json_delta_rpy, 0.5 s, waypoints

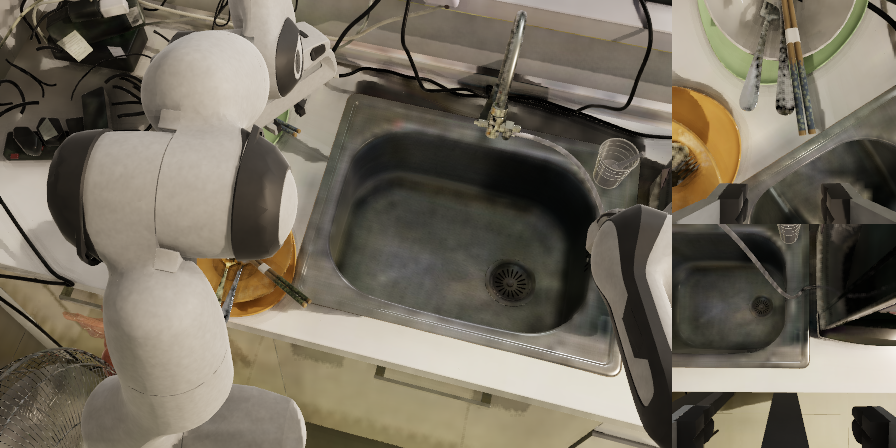R 330 -249 539, 7 2 -100, -1 -100 -2, 78. L 537 302 389, -8 -13 -99, 83 -56 1, 40. Camera -144 44 1415, 44 11 -89, 25 -97 0

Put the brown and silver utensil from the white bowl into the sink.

{"left": {"position": {"x": 32.4, "y": 7.9, "z": -42.6}, "rotation": {"roll": -1.4, "pitch": 1.7, "yaw": 7.7}, "grip": 0.47}}
